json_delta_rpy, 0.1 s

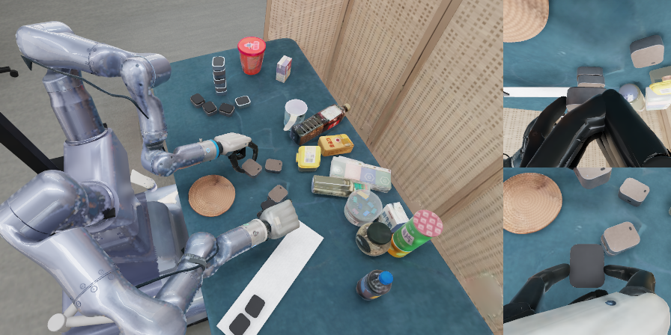R 420 -182 103, -5 60 -80, 100 8 -1, 39, tips 9 94 120, -3 127 144, -13 80 91, -31 83 85, -46 81 73. L 405 -15 105, 37 -57 -73, 84 54 0, 46, tips 13 92 120, 31 131 139, 33 73 86, 42 80 64, 58 79 56. Camera 252 -503 907, 17 50 -85, 95 -32 0

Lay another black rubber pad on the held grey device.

{"right": {"position": {"x": 5.4, "y": 12.7, "z": 5.3}, "rotation": {"roll": 0.3, "pitch": -0.1, "yaw": 3.9}, "grip": 0.22}, "left": {"grip": 0.25}}
